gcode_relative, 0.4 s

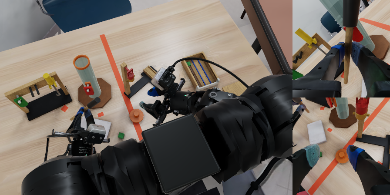R 224 -39 164, 59 60 -54, 62 -77 -17, 40. L 274 133 127, 94 -34 -1, -27 -74 -61, 8. Camera -46 67 798, 39 -16 -91, -37 -93 0

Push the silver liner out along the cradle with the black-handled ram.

T1 G91 G1 X-14.4 Y1.8 Z2.0 A-4.3 B13.7 C6.0 S39.7
T2 G91 G1 X-20.6 Y-38.9 Z-8.3 A13.2 B-0.3 C-9.1 S0.0
